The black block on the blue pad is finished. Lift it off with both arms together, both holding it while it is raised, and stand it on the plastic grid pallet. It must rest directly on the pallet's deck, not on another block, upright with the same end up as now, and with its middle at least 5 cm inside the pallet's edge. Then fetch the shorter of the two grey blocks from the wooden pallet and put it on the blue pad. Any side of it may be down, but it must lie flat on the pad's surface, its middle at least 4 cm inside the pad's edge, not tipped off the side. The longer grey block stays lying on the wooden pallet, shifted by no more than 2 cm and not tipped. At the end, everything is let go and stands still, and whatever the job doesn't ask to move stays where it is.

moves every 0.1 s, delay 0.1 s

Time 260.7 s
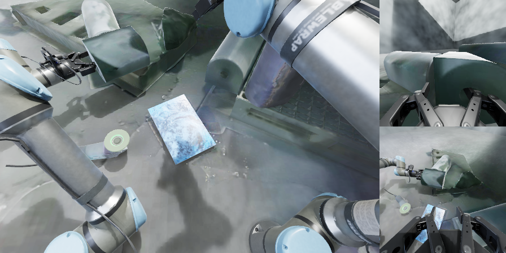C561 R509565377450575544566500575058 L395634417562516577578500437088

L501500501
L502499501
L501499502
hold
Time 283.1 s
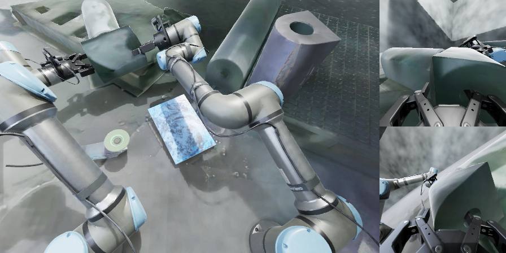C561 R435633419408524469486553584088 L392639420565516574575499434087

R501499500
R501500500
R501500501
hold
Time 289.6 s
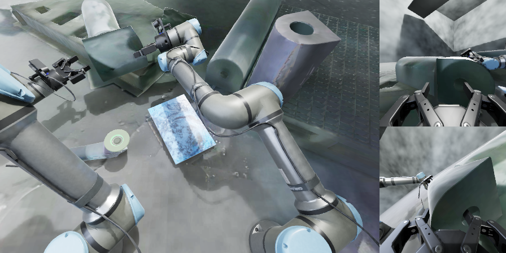C561 R436635419408524469485552584088 L384634410565498576576500435087

L510494500500511501500
L510496500499513502500
L509499500497514503500
L507501500495514505500
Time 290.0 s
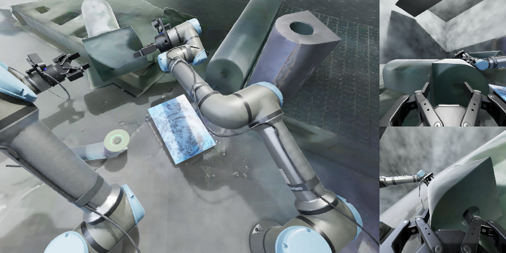C561 R436635419408524469485552584088 L387632410576499565565502424087

L506503500493512507500
L503505501492510509500
L499507502491508510500
L496509502491507510500
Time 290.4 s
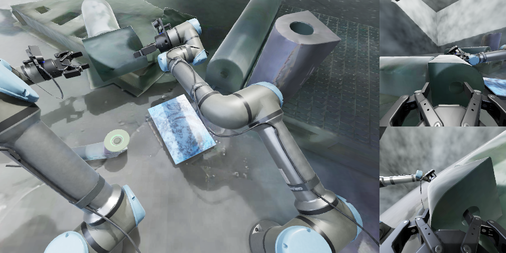C561 R436635419408524469485552584088 L388633411583513554555501416087

L494509504492505510500
L492509505492503510500
L492509505493501508500
L493506505495500506500
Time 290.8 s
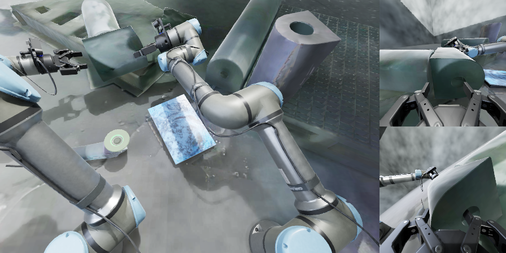C561 R436635419408524469485552584088 L385636412582529549551500414087

L496504503497500504500
L499503502
L501502500
hold
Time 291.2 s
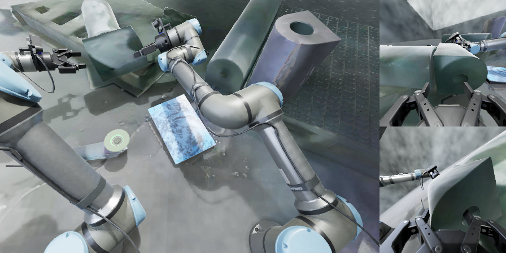C561 R436635419408524469485552584088 L384636413581533548551500414087

hold
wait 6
L501501501500500500488
L501501501501500499488
L502501502501500499489
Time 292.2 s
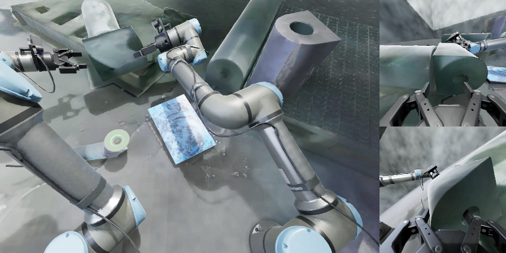C561 R436635419408524469485552584088 L384636413581533548551500414075

L502501501
L502501501
L502501501500500499500
L502501502501500498500
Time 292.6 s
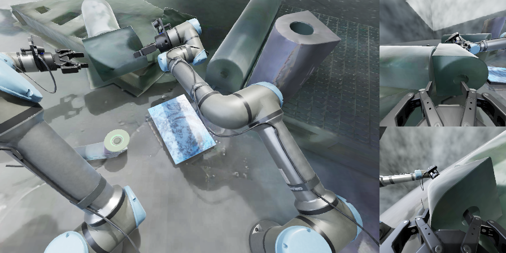C561 R436635419408524469485552584088 L385637413582532548551500414076

L502501502
L502501502
L502500502501500499500
L502501502
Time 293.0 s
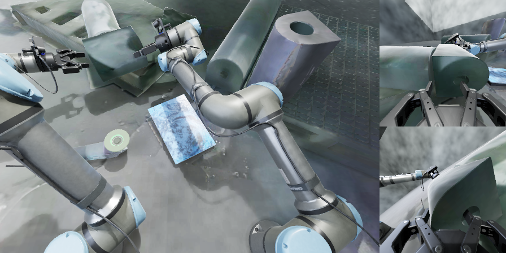C561 R436635419408524469485552584088 L386637414582530548551500414076

L502501502
L502502501
L502501502500500498500
L502502502
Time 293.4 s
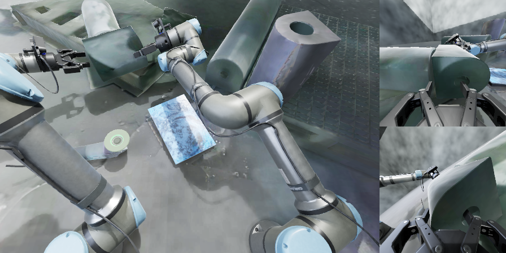C561 R436635419408524469485552584088 L387637414582529549551500414076

L502501502
L502501502501500499500
L502501502
L502501501
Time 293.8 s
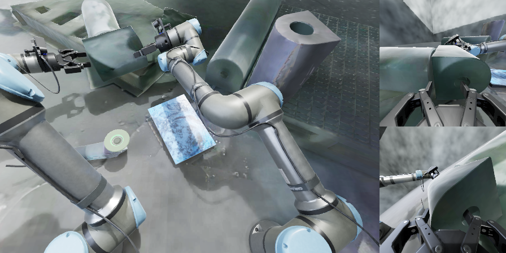C561 R436635419408524469485552584088 L388637415583527549551500414076

L502501501
L502502501501500499500
L502501502
L502501502
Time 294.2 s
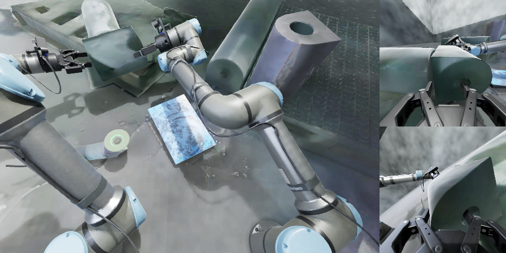C561 R436635419408524469485552584088 L388637415583526549551500414076

L502501502500500499500
L502501502
L502502502
L502501502500500499500
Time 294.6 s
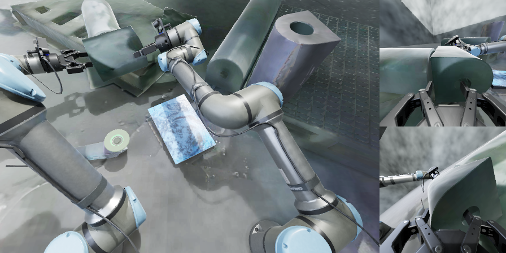C561 R436635419408524469485552584088 L389637416583526549550500414076

L502502502
L502502501
L501501502
L502501502
